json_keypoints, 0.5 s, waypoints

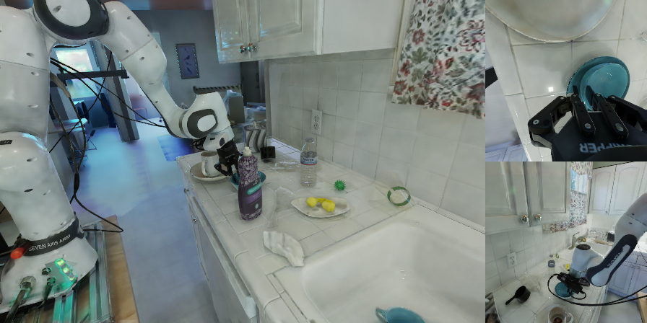R 575 55 53, 20 -5 -98, 97 -16 21, 22. Camera 187 -693 476, 45 80 -39, 85 -52 -8
{"arm": {"points": [550.4, 61.5, 170.8, 554.6, 58.7, 49.2, 594.7, 52.2, 57.8]}}

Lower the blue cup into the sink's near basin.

{"arm": {"points": [551.6, 61.8, 170.2, 567.3, 59.1, 50.8, 586.6, 56.2, 55.1]}}
